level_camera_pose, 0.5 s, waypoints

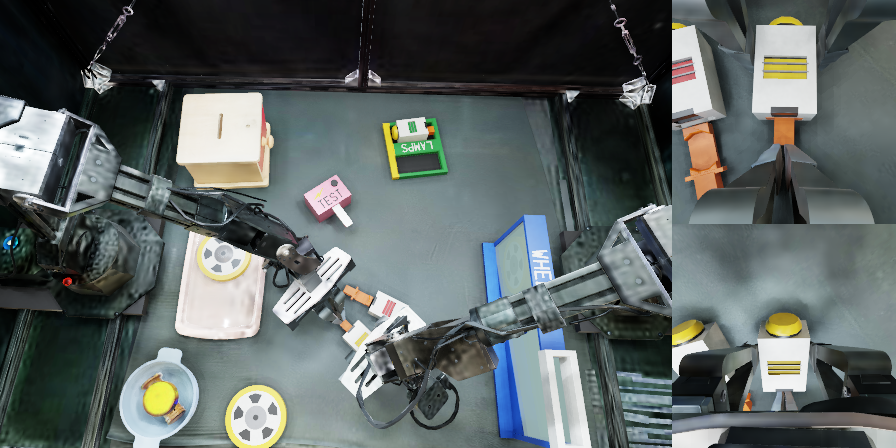R 50 760 68, -13 99 12, -70 0 -71, 40. L -1 767 118, 36 87 -33, -68 0 -73, 0. Camera 784, -1 93 36, 100 1 0
R513690267487599512430500429040 L500692279536587467432500427000

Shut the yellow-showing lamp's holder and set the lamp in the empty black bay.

R512689267487598511430499429000 L493685280534589470435500424014
